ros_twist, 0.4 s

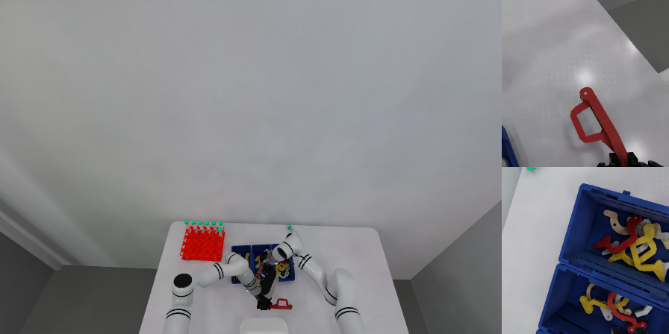R 453 -14 95, 18 26 -95, -90 -35 -27, 19. L 283 -30 72, -20 -39 -90, -88 47 0, 12. Camera -58 28 1317, 68 1 -73, -1 -100 -2

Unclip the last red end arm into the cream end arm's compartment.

right_twist: {linear: {x: -0.058, y: -0.076, z: 0.049}, angular: {x: -0.01, y: 0.16, z: -0.07}}
right_gripper: {position: 0.020}
left_twist: {linear: {x: 0.025, y: 0.009, z: -0.002}, angular: {x: 0.00, y: 0.00, z: 0.21}}
left_gripper: {position: 0.000}
